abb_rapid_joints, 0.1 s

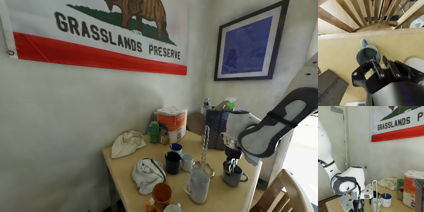R joints 1 15 -10 -142 -5 157 -3, 469 -87 84, 0 -7 -100, 5 100 -7, 31. Camera 344 507 544, 77 -60 -21, -61 -79 1
MoveAbsJ [0.7,14.6,-10.1,-142.3,-5.2,157.1,-3.0], vmax, fine, tool0;
g_MoveTo 31.0;

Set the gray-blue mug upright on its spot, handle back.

MoveAbsJ [-0.2,16.9,-9.1,-141.9,-3.7,159.0,-3.9], vmax, fine, tool0;
g_MoveTo 30.8;
